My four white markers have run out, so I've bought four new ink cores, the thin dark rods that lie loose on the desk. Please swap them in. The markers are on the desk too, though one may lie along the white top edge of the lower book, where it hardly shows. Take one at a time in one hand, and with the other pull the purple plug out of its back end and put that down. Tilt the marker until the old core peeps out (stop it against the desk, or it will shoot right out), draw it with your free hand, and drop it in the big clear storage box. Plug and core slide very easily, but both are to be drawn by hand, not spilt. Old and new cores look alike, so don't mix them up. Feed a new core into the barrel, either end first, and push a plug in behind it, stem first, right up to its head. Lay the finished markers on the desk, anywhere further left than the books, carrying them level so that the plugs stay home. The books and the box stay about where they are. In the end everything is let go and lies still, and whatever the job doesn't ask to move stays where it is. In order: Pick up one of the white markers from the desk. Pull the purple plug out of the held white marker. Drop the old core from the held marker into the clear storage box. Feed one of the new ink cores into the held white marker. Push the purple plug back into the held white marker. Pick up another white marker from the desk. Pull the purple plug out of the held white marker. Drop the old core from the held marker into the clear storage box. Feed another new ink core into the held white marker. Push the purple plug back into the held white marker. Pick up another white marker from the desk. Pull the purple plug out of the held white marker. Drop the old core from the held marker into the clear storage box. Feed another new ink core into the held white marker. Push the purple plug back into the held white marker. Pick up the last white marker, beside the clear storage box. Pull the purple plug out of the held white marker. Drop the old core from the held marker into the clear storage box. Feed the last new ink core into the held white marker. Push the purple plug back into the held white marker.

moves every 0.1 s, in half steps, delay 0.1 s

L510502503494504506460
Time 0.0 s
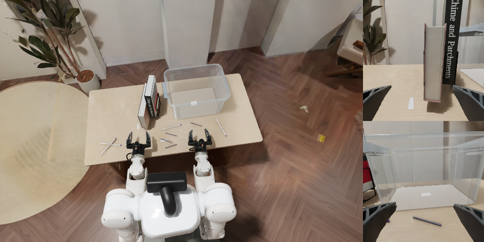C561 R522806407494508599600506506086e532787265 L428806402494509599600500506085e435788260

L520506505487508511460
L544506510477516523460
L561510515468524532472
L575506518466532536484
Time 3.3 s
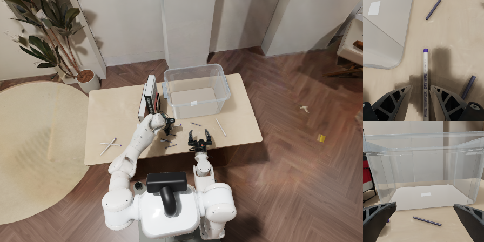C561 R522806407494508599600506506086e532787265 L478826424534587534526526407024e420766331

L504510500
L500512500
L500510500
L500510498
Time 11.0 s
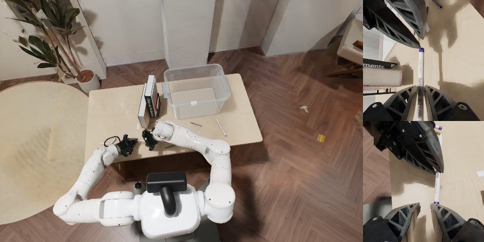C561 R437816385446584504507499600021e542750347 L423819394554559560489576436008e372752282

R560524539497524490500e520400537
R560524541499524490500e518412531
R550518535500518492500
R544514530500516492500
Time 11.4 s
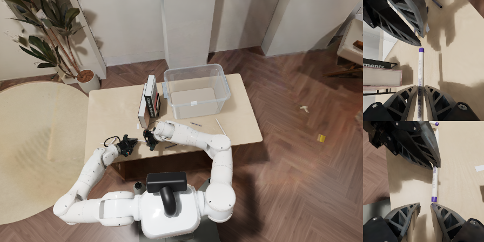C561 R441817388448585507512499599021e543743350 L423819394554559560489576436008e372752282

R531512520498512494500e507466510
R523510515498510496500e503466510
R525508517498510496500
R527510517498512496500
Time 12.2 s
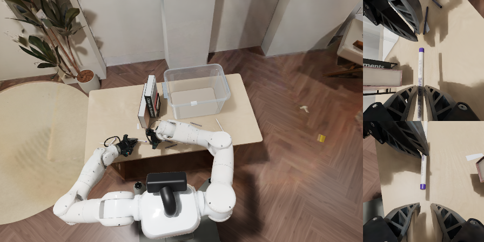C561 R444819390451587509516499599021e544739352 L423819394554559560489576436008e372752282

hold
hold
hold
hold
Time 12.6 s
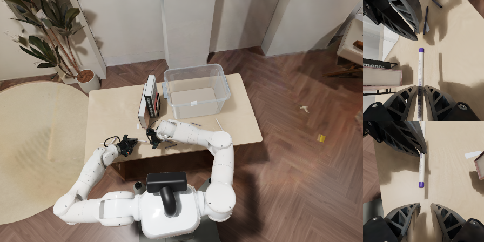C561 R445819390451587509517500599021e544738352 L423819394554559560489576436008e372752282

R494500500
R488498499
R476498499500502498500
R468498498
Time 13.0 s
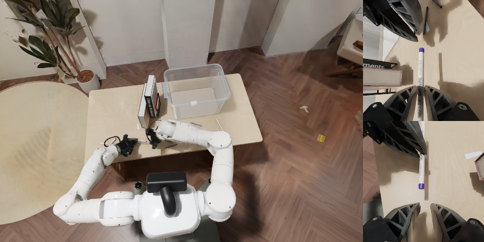C561 R443819391452587509518500598021e542738352 L423819394554559560489576436008e372752282

R468496498
R476500501498502500500e474490505
R484500501e480486505
R490500503
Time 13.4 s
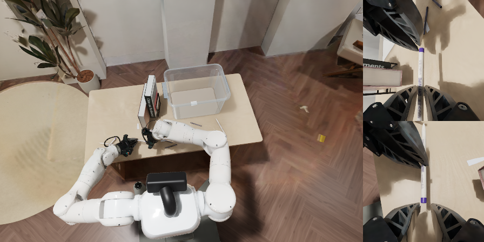C561 R439818390452587509519501598021e538738353 L423819394554559560489576436008e372752282

R494500502
R496500498
R496498498500500500478
R496498498500500500478
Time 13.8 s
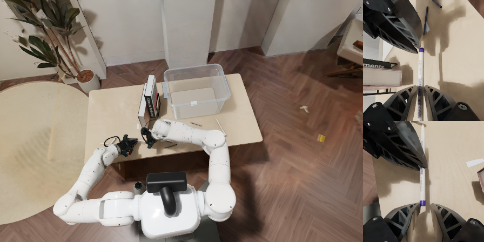C561 R438818391452587509519500598009e537737353 L423819394554559560489576436008e372752282

R498498500500498500491
R498500500500498500494
R498500500500500500494
R498500500500500500494
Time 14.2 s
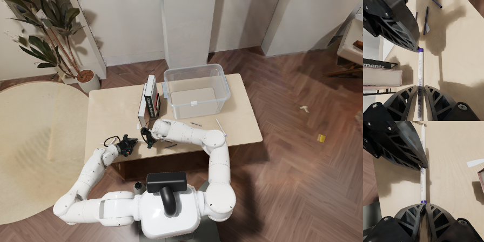C561 R438818391452587509519500598006e537737353 L423818394554559560489576436008e372752282

hold
R508498498
R516498495
R534500494
R546500492
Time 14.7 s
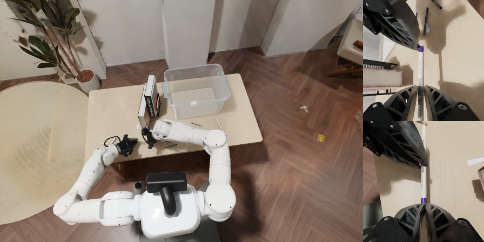C561 R441818390452587509518500598006e540736353 L423818394555559560488576436008e372752282

R554500493
R554502493
R554516503e538486496 L498504500502498502492
R552532511502500500494e528490495 L500508500502500506492
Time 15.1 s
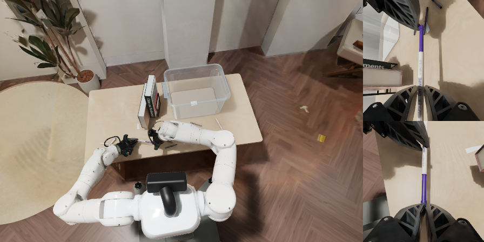C561 R449818388452587509518500598006e547736352 L423819394554559560489576436008e372753282

R549548519500498500494 L504524498503502516492
R547558523 L506534500507500526492
R537554518 L512524499506500532492
R528546505 L516508497506502534492
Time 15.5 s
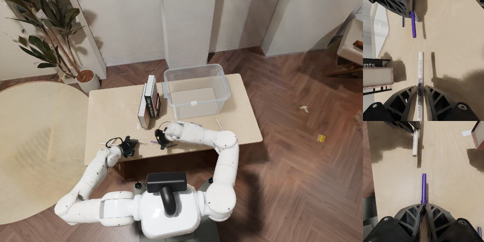C561 R458828392451587509517500599006e550736351 L422825393542566563475575438008e372754282

R514530501 L516494499508502534492
R508518498 L516490499506502534492
R502508498 L516490499505502528492
R504506498 L514488501505502518492
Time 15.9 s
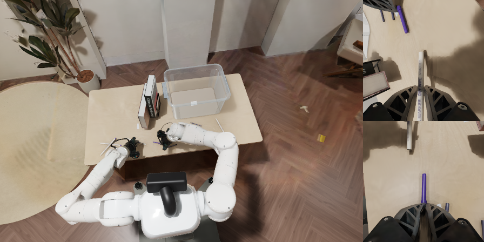C561 R459831393451587509518500598006e550738350 L423824393524572565456568441008e373754283

R504504498500498500515 L508494500504502508492
R504504498500500500515 L506496500
R504504498500500500511 L504496500
R504502498 L504496502
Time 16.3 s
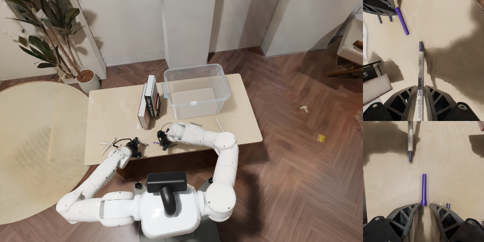C561 R459832392451587509517500599019e550738350 L424824393522572566454568443008e373755283

L502498502
hold
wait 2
R490492501
R482482503
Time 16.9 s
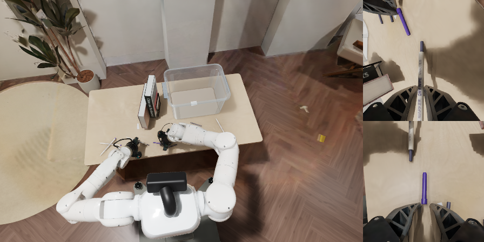C561 R459832392451587508517500599019e550738350 L425824393522571566454568443008e373755284

R450476497501500510500
R426478494505502520500
R423494486503502522500
R429506482503500520500
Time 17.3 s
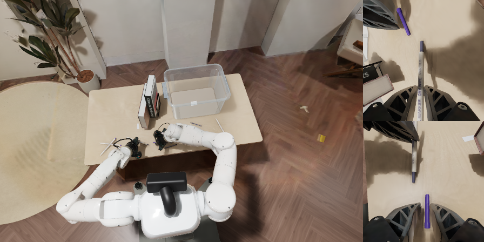C561 R448828391442581511518500598019e547740350 L425824393522571566454568443008e373755284

R450512491501500512500
R472516497
R484512503
R488508501
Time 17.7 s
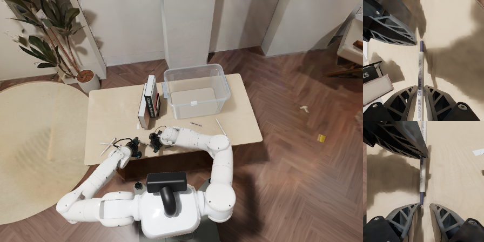C561 R441831390438578511518500598019e543744350 L425824393522571566454568443008e373755284

R492504500
R494500500
R496500500500500500480
R496500500500500500480
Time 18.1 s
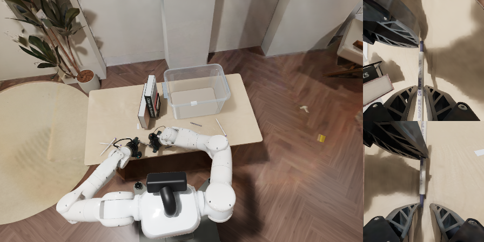C561 R440832390438578511518500598008e542745350 L425824393522571566454568443008e373755284

R498498500500500500492
hold
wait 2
L490494501
L480490503
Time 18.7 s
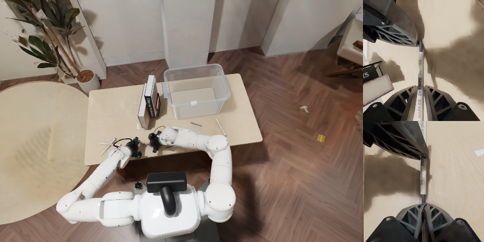C561 R440832390438578511518500598004e542745350 L424823393523572566453568443008e372754283

L460478508
L445472509
L437470513
L439472511
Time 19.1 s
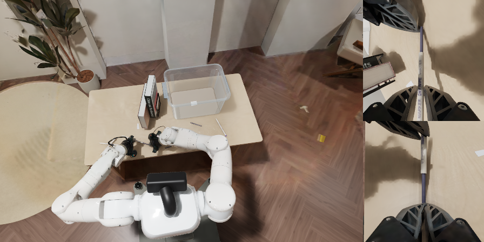C561 R440832390438578511518500598004e542745350 L415818395523571566453568443008e370749283

R504494500 L451476509
R508490498 L462480508
R526472499 L478490505
R542456500500504500497 L490496503
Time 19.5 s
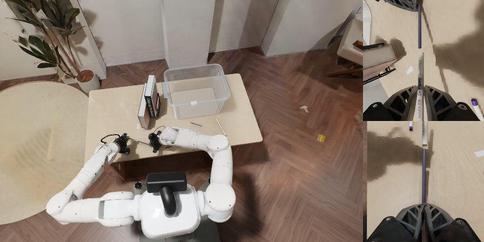C561 R441830390438578511517500598004e544744350 L408815396523572566453568443008e368744282

R565442515502510500497
R581436522502516500497
R596432537502522500497 L510500499499500490492
R600430541500524500497 L518502497497500482492
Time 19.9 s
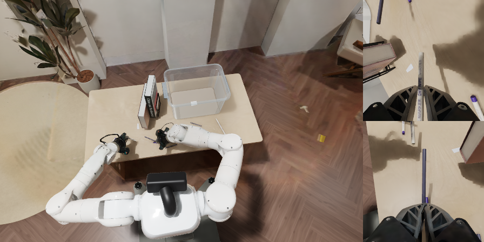C561 R458817394440578518528500596004e560737347 L409815396525571566455569443008e368745282

R602430543502526500497 L524508495495498476493
R602430543502526500497 L530512494494498472493
R604432542502524500497 L534512492494500470492
R604430546504526500497 L532510494494500468493
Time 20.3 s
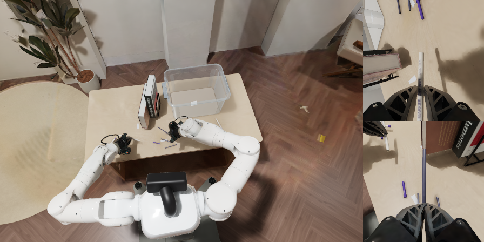C561 R476805401444578527543499590004e574730341 L414816395537568563467573440008e369747282

R604432546504526502497 L532510494494498468493
R602430543504526502497 L530510494496498470493
R606432544502526502497 L524510493495500478492
R604430544504524502497 L514510497497500484493
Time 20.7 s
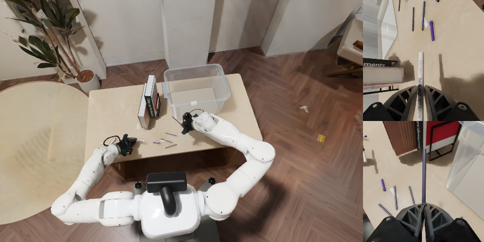C561 R497792410449577538559498581004e585725332 L422818394551561561484576437008e371750282

R604430544504526504497 L506504500498498492493
R604430544504526504497
R606432546506526504497
R604432548506526504497
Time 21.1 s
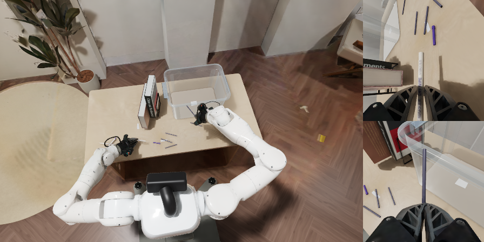C561 R520777419456575550574498567004e592720324 L423818394554558561488577437008e371752282

R579446564504522504497
R552458581504518504497
R514480605502514504497
R492492622502510504497
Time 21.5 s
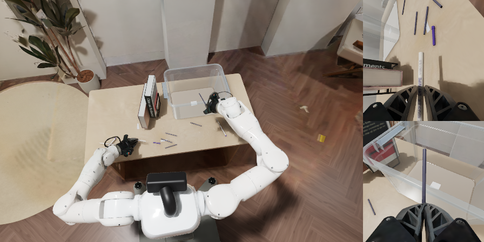C561 R532769433461573557582499557004e590718325 L423818394554558561489576436008e371752282

R479498625502508502497
R486502621502510502497
R489502590502508502497
R495502560e438490541
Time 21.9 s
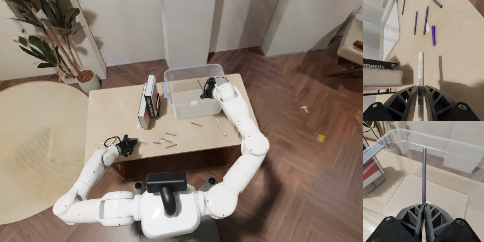C561 R528768458463571560585500552004e574718342 L423819394554558561489576436008e371752282

R501502528e467490520
R503500510
hold
hold
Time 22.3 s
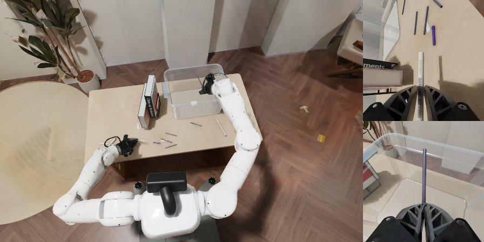C561 R528768462464571561586500551004e568717346 L423818394554558561489576436008e371752282

hold
hold
R500502500500500500519
R500500500500500500519
R503500480500500498508
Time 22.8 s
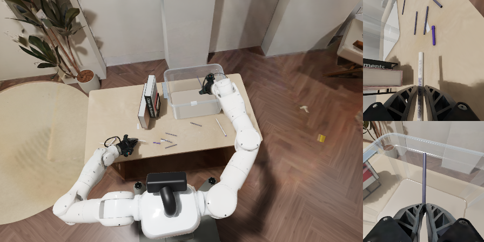C561 R528768462464571561586500551013e569717345 L423818394554558561489576436008e371752282

R506502460500498498500
R512498425498494498500
R517498399496492498500
R518496385498490498500
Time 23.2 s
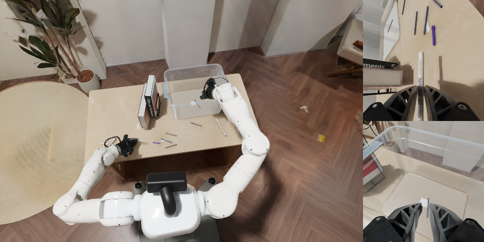C561 R530769448463573558584499554017e580717337 L423818394554558561489576436008e371752282

R516498379498488496500
R500514392496484494500
R487528407496482494500
R462556428494478494500
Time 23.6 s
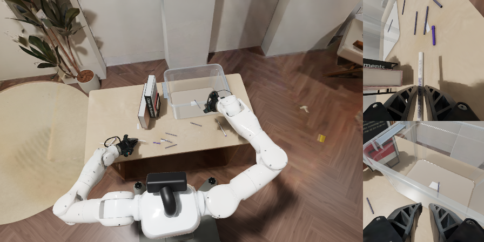C561 R530771427460575553578497563017e591717325 L423818394554558561489576436008e371752282

R445574449492474492500
R430588458490472491500e478502533
R426590462492470492500e470504540
R430592464492470492500
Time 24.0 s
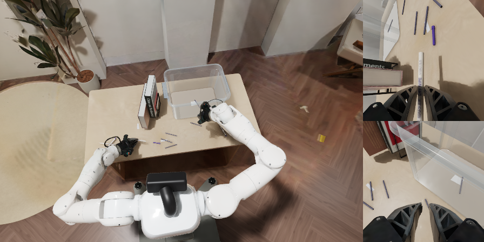C561 R517787418455579541563496577017e589718328 L423818394554558561489576436008e371752282

R428592464492470494500
R428594464492470494500
R428592464492470494500
R430592464492472496500
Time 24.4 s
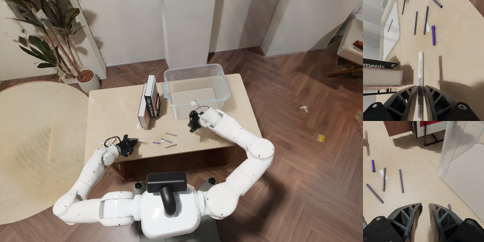C561 R504802412451582529547497588017e582721336 L423818394554558561489576436008e371752282

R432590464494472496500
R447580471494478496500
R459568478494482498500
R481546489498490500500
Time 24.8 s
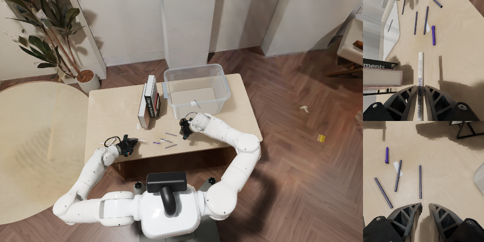C561 R490820406449585516529499596017e571727343 L423818394554558561489576436008e371752282

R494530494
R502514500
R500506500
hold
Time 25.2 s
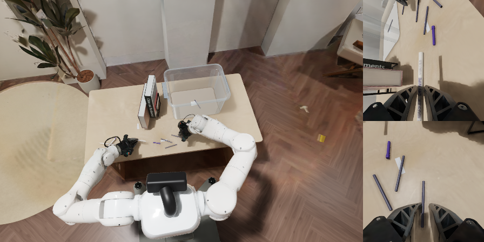C561 R489823405449585515527500596017e569730345 L423818394554558561489576436008e371752282

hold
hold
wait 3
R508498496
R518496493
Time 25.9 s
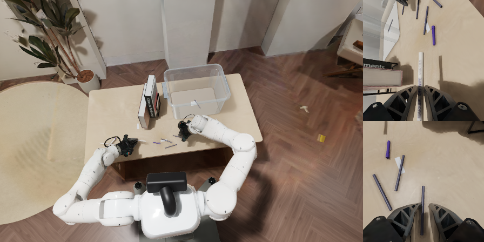C561 R490823405449585515527500596017e569729344 L423818394554558561489576436008e371752282

R543490486500502498500
R559486483500504498500
R557492483
R547502484
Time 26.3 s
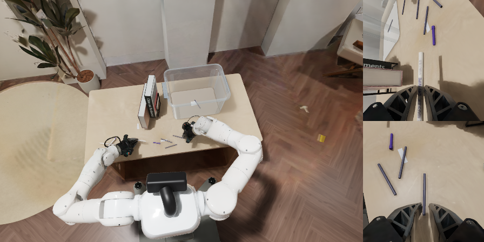C561 R499822402450585516529499596017e575728341 L423818394554558561489576436008e371752282

R527508489
R514510497
R504506498
R504504498
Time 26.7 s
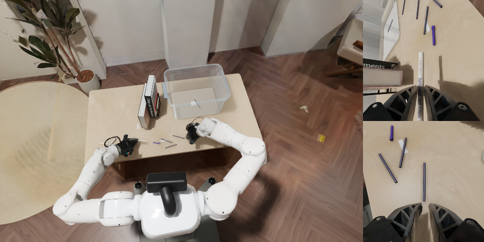C561 R502823401450585516529499596017e578727338 L423818394554558561489576436008e371752282

hold
hold
R498504500498502500500
R494508502
R494506502
